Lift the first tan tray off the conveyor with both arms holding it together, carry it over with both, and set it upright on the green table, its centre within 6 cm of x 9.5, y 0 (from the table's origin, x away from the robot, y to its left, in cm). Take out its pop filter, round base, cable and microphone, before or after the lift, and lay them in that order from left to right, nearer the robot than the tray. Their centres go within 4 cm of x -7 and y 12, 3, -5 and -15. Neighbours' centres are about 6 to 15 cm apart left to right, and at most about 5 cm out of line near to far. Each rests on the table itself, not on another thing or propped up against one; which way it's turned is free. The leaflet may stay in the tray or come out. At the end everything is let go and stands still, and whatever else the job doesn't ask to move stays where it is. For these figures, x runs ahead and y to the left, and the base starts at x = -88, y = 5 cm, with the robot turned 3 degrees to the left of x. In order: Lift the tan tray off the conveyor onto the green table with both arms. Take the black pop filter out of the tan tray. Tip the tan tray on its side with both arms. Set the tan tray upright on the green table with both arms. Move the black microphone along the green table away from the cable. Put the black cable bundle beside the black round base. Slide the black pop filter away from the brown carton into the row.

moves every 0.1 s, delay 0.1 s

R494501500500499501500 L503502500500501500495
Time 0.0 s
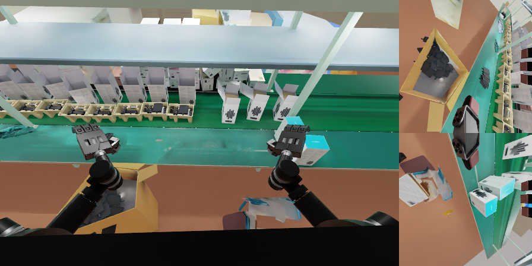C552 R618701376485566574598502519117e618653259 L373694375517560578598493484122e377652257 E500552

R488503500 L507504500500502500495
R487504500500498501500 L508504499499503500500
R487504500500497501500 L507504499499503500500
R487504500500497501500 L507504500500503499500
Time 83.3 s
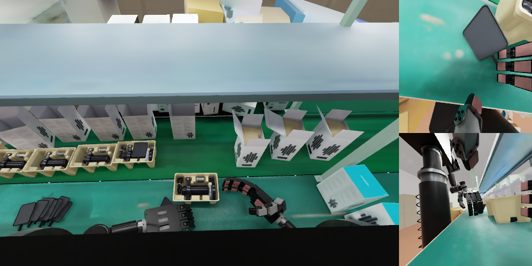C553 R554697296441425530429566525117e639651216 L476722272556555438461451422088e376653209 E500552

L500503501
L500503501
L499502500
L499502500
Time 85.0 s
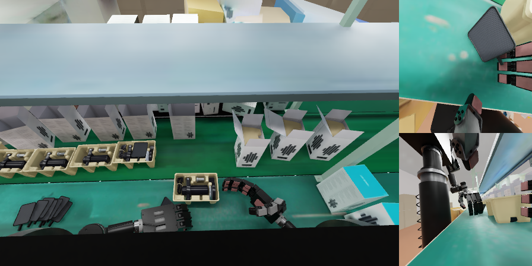C553 R554697296441425530429566525117e639651216 L472723272556555438461451422088e373652209 E500552

L486500500
L486501500
L488501500
L489501501
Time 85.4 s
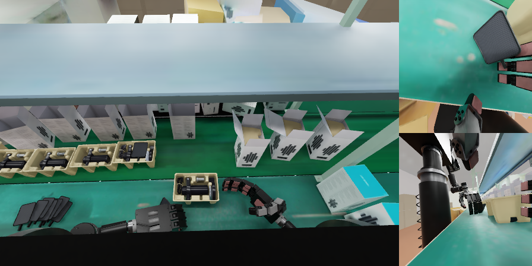C553 R554697296441425530429566525117e639651216 L466723272556555438461451422088e368651208 E500552

L489501501
L490501502
L490501502
L490500501
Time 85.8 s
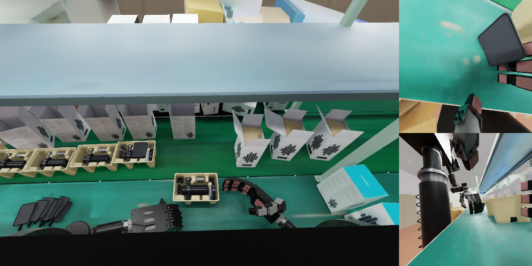C553 R554697296441425530429566525117e639651216 L462723272556555438461451422088e365650208 E500552

L494500501
L494501502
L493501503
L493501503
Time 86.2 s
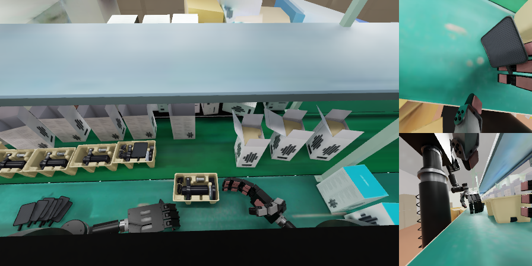C553 R554697296441425530429566525117e639651216 L459723272556555438461451422088e363649208 E500552

L495500502
L495500502
L495501502
L495501503
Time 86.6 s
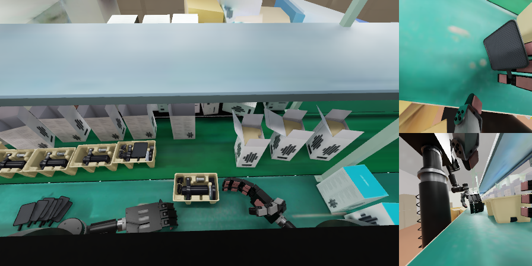C553 R554697296441425530429566525117e639651216 L456723273556555438461451422088e361648208 E500552

L495500503
L496500502
L496501501
L496501501
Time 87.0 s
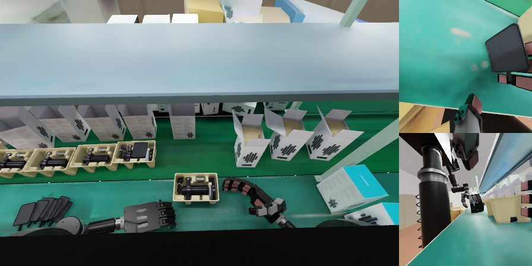C553 R554697296441425530429566525117e639651216 L454723274556555438461451422088e360648209 E500552

L497501501
L497500500
L497500500
L497501501
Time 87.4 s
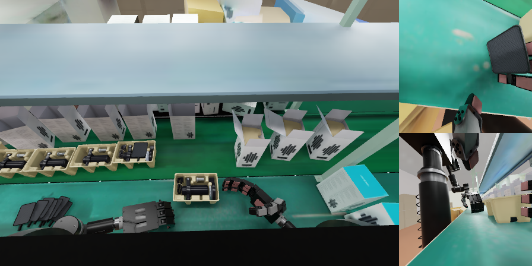C553 R554697296441425530429566525117e639651216 L453723274556555438461451422088e359648209 E500552

L498501501
L498500500
L498500500
L498501501
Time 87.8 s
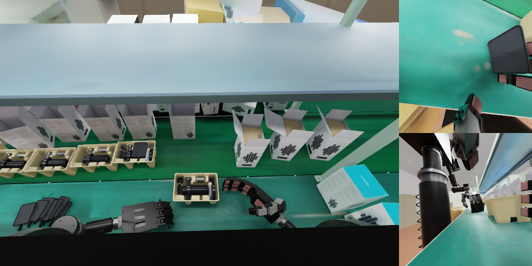C553 R554697296441425530429566525117e639651216 L452723274556555438461451422088e359648209 E500552

L497501500
L497501500
L497501501
L497500501
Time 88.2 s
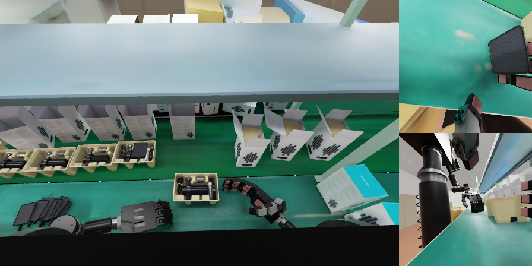C553 R554697296441425530429566525117e639651216 L451723274556555438461451422088e358647209 E500552

L498500500
hold
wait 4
L494501499
L488501497
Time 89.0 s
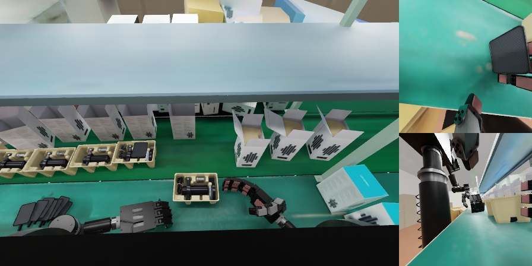C553 R554697296441425530429566525117e639651216 L450723274556555438461451422088e358647208 E500552

L490500497
L490500497
L487501497
L490501497
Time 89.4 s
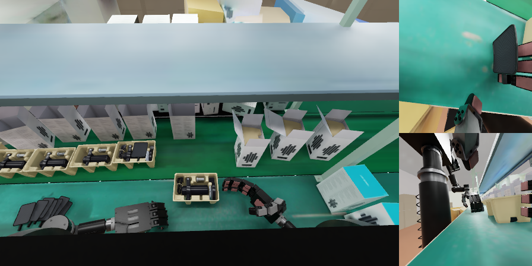C553 R554697296441425530429566525117e639651216 L445723273556555438461451422088e355645207 E500552

L490501497
L488501497
L490501497
L489501497
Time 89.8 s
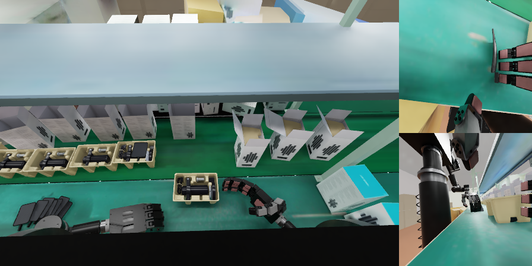C553 R554697296441425530429566525117e639651216 L441723272556555438461451422089e352644205 E500552

L487501497
L490501497
L491501497
L491501497
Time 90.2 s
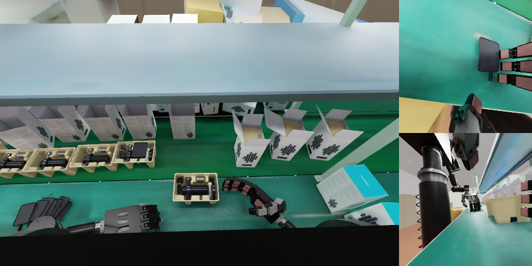C553 R554697296441425530429566525117e639651216 L436723270556555438461451422089e350642204 E500552

L500501500
L510501503
L514500504
L511500503
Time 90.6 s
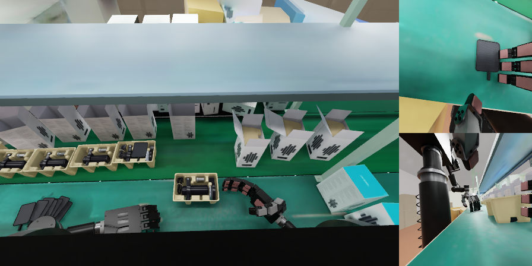C553 R554697296441425530429566525117e639651216 L436723270556555438461451422088e350642204 E500552

L510500502
L512500503
L510500503
L509500503
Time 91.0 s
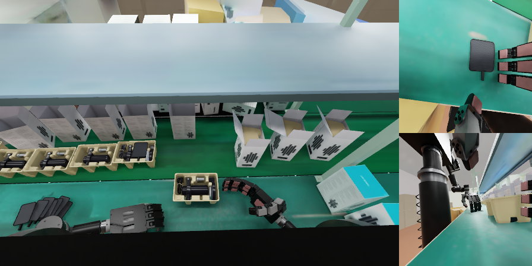C553 R554697296441425530429566525117e639651216 L442723272556555438461451422088e353644206 E500552

L510500503
L510500503
L507500502
L506500502e500501505
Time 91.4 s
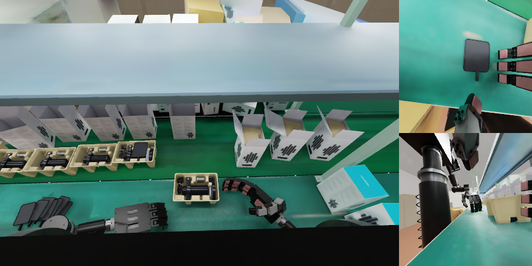C553 R554697296441425530429566525117e639651216 L446723273556555438461451422088e355645207 E500552

L507501502e500502506
L506501502
L506500502
L506500501
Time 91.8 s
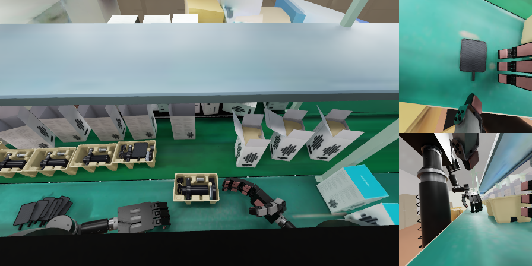C553 R554697296441425530429566525117e639651216 L448723274556555438461451422088e355646209 E500552

L503500501
L503500501
L504500501
L504500501
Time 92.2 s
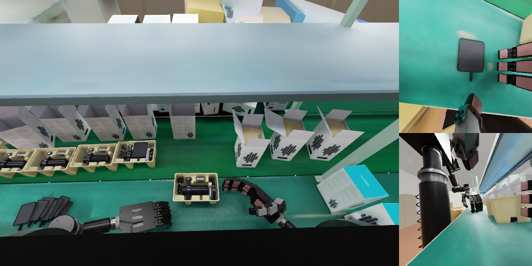C553 R554697296441425530429566525117e639651216 L450723274556555438461451422088e357647209 E500552

L504501501
L504501501
L503500501
L502500501
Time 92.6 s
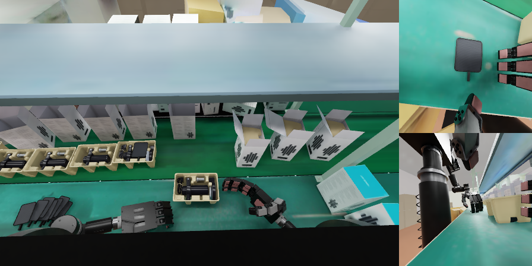C553 R554697296441425530429566525117e639651216 L451723275556555438461451422088e358647210 E500552

L502500501
L503500501
L503501501
L502501501
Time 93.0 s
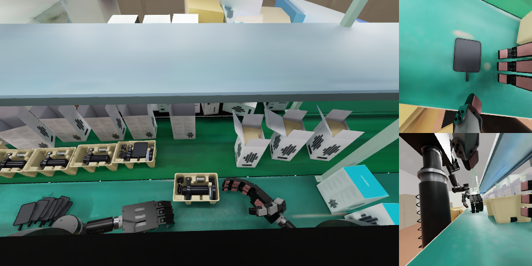C553 R554697296441425530429566525117e639651216 L452723275556555438461451422088e358648210 E500552

L502500501
L503500501
L503500501
L502500500
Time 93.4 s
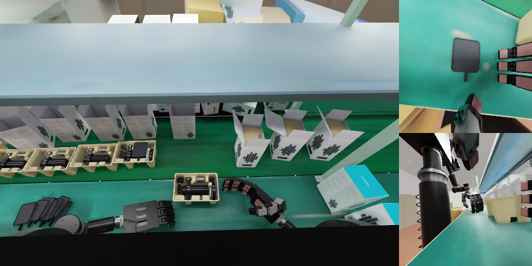C553 R554697296441425530429566525117e639651216 L453723275556555438461451422088e359648210 E500552

L502501500
L502501501
L502500501
hold
